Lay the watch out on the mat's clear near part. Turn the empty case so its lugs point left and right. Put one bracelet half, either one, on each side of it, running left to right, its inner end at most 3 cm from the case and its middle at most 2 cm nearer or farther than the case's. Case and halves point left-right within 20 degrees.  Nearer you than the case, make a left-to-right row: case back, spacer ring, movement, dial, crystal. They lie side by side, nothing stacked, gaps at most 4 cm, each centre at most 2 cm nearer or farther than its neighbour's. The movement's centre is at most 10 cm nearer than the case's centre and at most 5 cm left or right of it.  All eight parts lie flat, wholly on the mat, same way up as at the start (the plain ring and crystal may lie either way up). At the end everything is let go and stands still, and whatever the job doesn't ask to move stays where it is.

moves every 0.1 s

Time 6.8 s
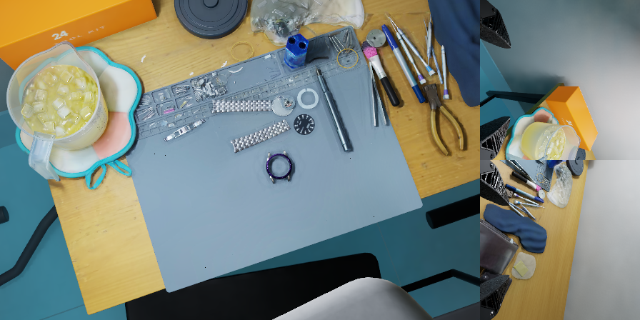C580 R610698318460559570585495552093e590692212 L388700280516559579598502479092e434689176

R490500498503495494500
R480500496506490488500
R462503490508483480492e506494460
R451504486510477472492e517487449
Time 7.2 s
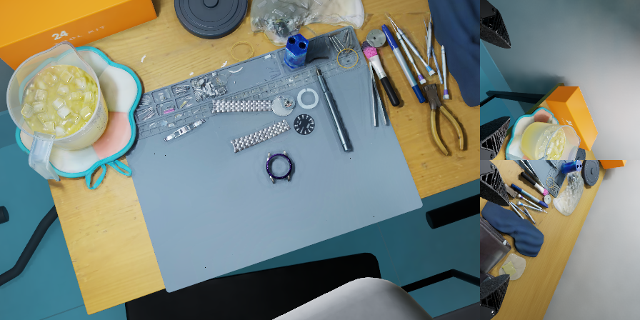C580 R600697317462561570570470565090e591691203 L388700280516559579598502479092e434689176

R443509480506471467487
R441511479504470465491
R440510480502467466488e548476492
R440511478498466467492e554476514
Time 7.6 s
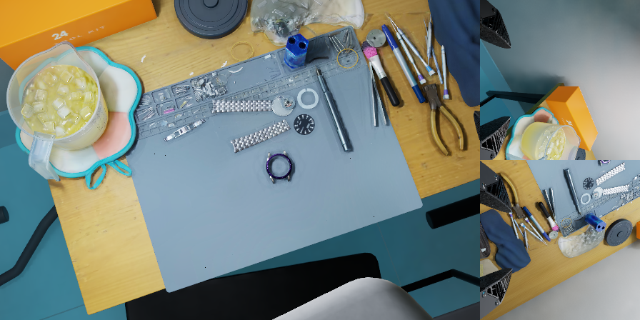C580 R577700310469576557514445582076e605684196 L388700280516559579598502479092e434689176

R442513478496464468489
R440513478494463471492
R444514481493462473488
R445515482492460475492e515482588
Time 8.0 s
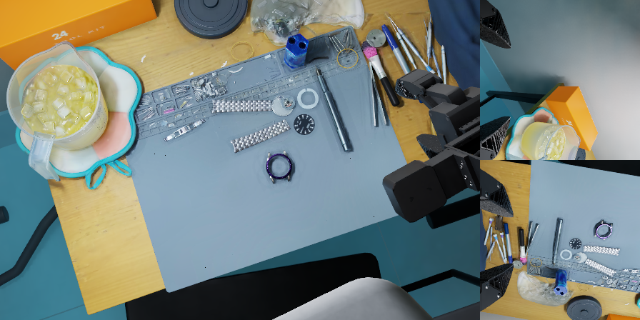C580 R554707300480592533448462576064e618677219 L388700280516559579598502479092e434689176

R448519484491459477488e499483588
R450522483489458479491
R449527485489458483490
R450531487490457486493e462482569
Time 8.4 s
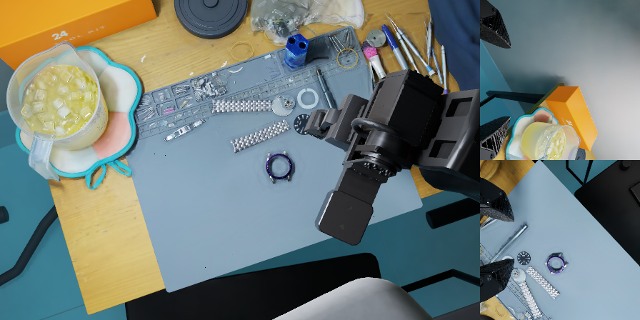C580 R532718292494600508406492532052e612672250 L388700280516559579598502479092e434689176

R456536489492461491500
R462538493495465494500
R473533494497476497500
R480526497499485499500e483490520
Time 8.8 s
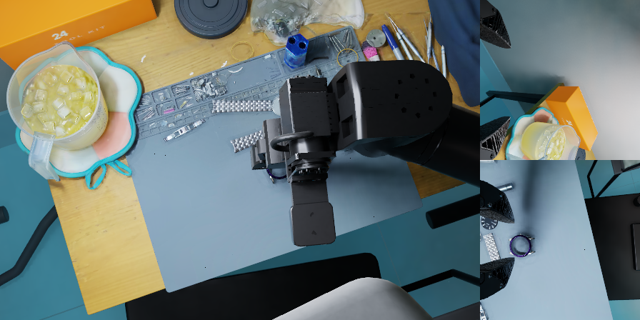C580 R518732288499600499401499488049e598670264 L388700280516559579598502479092e434689176

R492514500500493499500e494489514
R500503502
hold
hold
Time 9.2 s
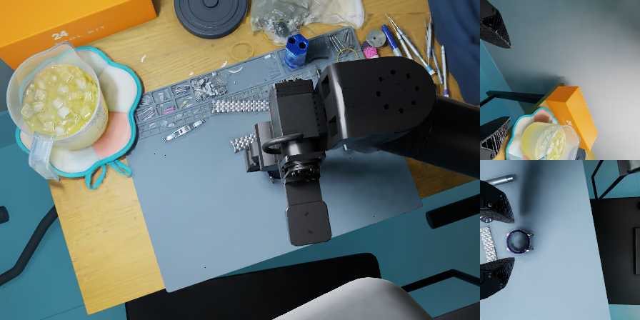C580 R517734289500600500401500485049e597668267 L388700280516559579598502479092e434689176

hold
R499502499500501500500
R498504499
R498504499500502500500
R499505499e503489508
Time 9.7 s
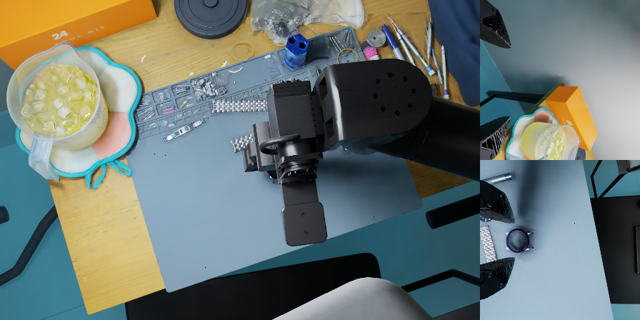C580 R516735288500600499401500487049e596668267 L388700280516559579598502479092e434689176

R500506499e504486510
R503504502
R501504501
R501504501
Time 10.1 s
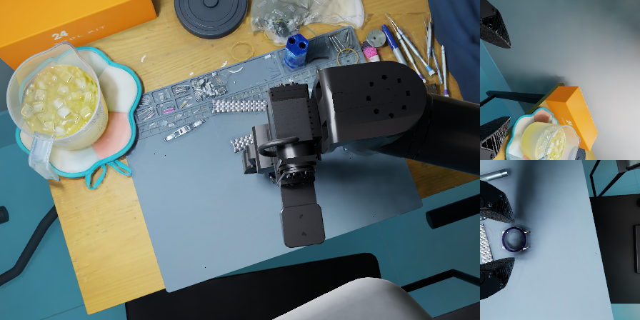C580 R516737288500600500401500487049e597665269 L388700280516559579598502479092e434689176

R501505501e502492505
R500505500e502491506
R502504501
R501503501
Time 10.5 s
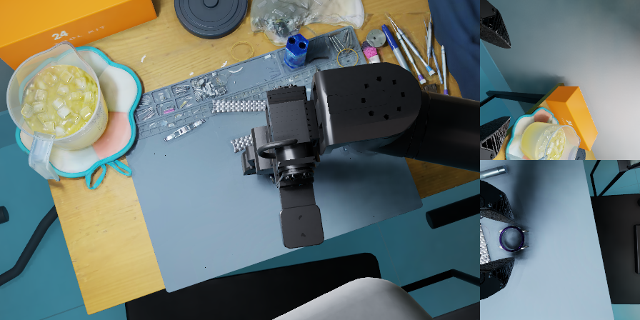C580 R516739288500600500401500486049e597663271 L388700280516559579598502479092e434689176

R501503501
R501503501
R501504501e501493505
R501504500e501492505
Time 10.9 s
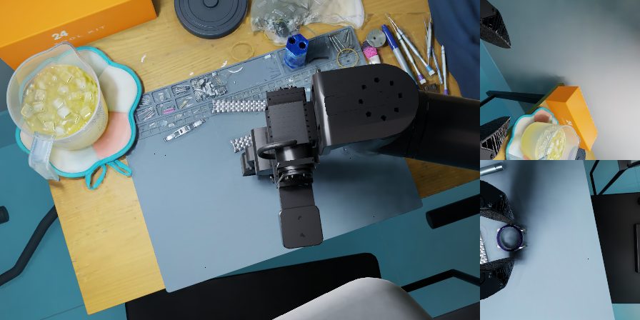C580 R516740288500600499401500486049e597662271 L388700280516559579598502479092e434689176

R502503502
R501503501
R501503501
R500500500
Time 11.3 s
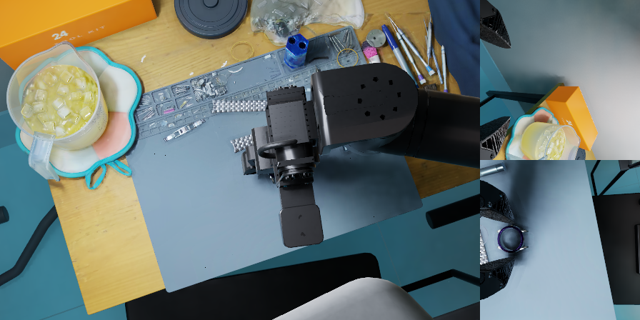C580 R516740289500600500401500486049e597661272 L388700280516559579598502479092e434689176

hold
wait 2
R500500499500500500483
R500498500500500500483
R500499500500500500487
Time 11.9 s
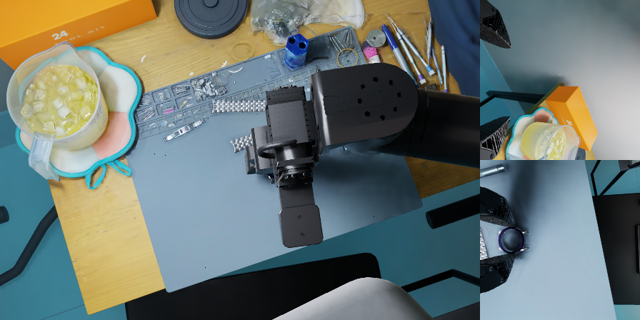C580 R516740289500600500401500487039e597661272 L388700280516559579598502479092e434689176

R500500500500500500494
R500497500500500500494
R500495500500500500494
R500490500500500500504
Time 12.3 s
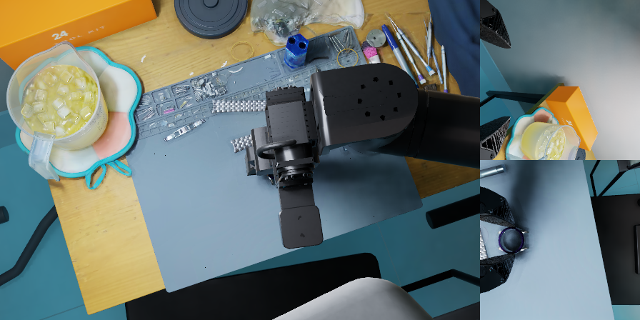C580 R516739288500600499401500486039e597660272 L388700280516559579598502479092e434689176

R500486501e503489506
R500490502e503490506
R500496502
hold
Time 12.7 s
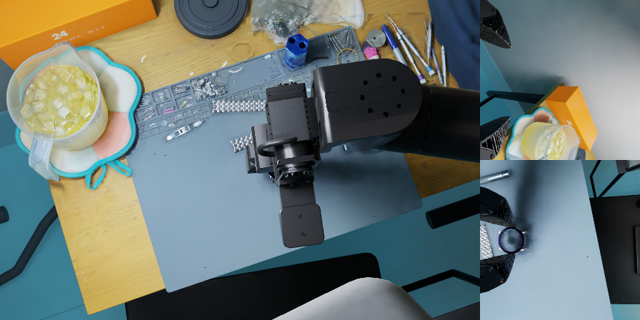C580 R516736288501600500401501487039e597658274 L388700280516559579598502479092e434689176

hold
hold
R498496499500486501500
R497494497500472501500
R497495499501469500500
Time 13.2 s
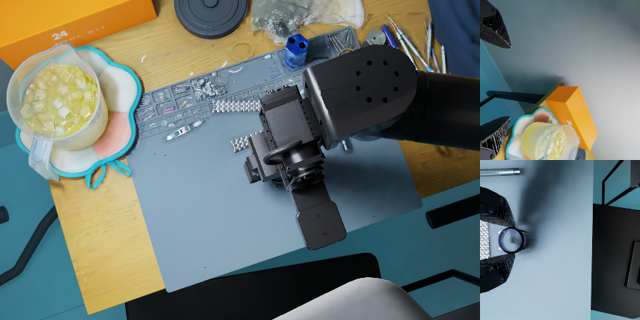C580 R515735286500600499408499460039e595655277 L388700280516559579598502479092e434689176

R496496499501468500500
R495498499500468500500
R495499500501468500500
R496499499501468500500
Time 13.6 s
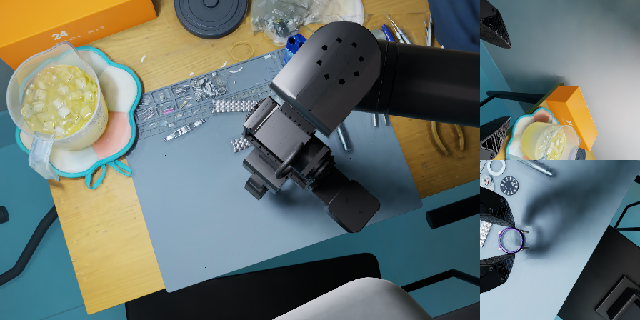C580 R514734285499600499438499422039e586651282 L388700280516559579598502479092e434689176

R496499498501468499500
R495500498501467500500
R493500497500467500500
R492500496500468500500
